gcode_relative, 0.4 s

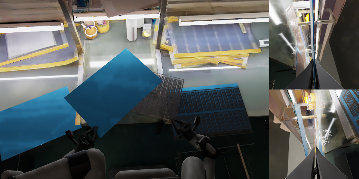R 335 -184 92, 76 65 -7, -11 1 -99, 2. L 294 214 152, 82 -57 9, -11 0 99, 3. Camera -15 34 1224, 43 -2 -90, -5 -100 0

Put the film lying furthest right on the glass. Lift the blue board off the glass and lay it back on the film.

T1 G91 G1 X-28.3 Y103.4 Z-25.1 A0.1 B-0.4 C-3.4 S0.0
T2 G91 G1 X-0.1 Y-0.1 Z0.0 A0.0 B0.0 C0.0 S0.0
